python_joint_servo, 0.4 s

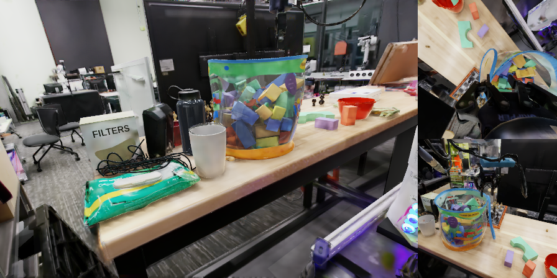R joints 5 -17 -8 -113 -3 96 -47, 463 -41 322, -2 -1 -100, -70 72 0, 54. Camera -81 586 269, 83 -46 -33, -51 -86 -8
arm.servo_j([0.095, -0.292, -0.146, -1.973, -0.059, 1.676, -0.819])
arm.gripper.move(0.054)

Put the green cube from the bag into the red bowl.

arm.servo_j([0.125, -0.235, -0.080, -1.924, -0.025, 1.685, -0.636])
